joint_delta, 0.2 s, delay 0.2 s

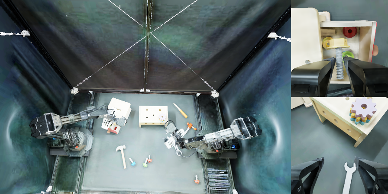R joints 12 -16 48 -45 46 92, 42 -158 126, 44 41 -80, 65 -76 -3, 64. L joints 27 -12 40 1 58 46, 134 235 108, 4 -4 -100, -94 34 -5, 10. Camera -218 13 1242, 44 -1 -90, 2 -100 2

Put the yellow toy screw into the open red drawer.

L506545525495456504490
